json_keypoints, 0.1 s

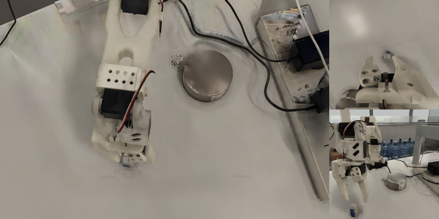R 254 -155 63, 18 -11 -98, -54 -84 0, 37. Camera 355 -151 663, -23 11 -97, 43 90 0
{"arm": {"points": [233.2, -142.1, 180.4, 269.7, -131.5, 63.0, 238.9, -179.4, 63.0]}}

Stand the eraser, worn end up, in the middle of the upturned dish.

{"arm": {"points": [230.6, -145.8, 180.9, 266.6, -134.6, 63.4, 235.1, -183.0, 63.3]}}
